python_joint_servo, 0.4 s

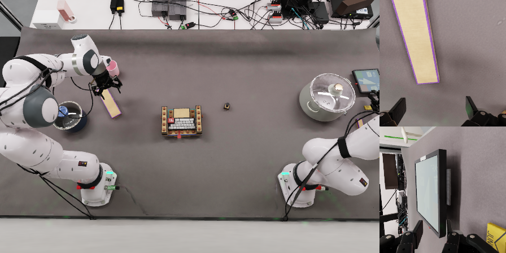R joints -47 38 -15 -112 100 121 -52, 467 -1020 59, 87 6 -50, -50 -3 -87, 39. L joints -3 4 -1 -135 -9 121 -25, 417 467 135, -31 -12 -94, 44 -90 -3, 89. Camera -154 26 1214, 34 1 -94, 1 -100 -1
right.servo_j([-0.825, 0.658, -0.264, -1.957, 1.753, 2.120, -0.912])
right.gripper.move(0.039)
left.servo_j([-0.057, 0.063, -0.010, -2.353, -0.150, 2.111, -0.433])
left.gripper.move(0.089)

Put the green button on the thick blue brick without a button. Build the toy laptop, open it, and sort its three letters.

right.gripper.move(0.038)
left.servo_j([0.000, 0.158, 0.040, -2.316, -0.138, 2.174, -0.392])
left.gripper.move(0.088)
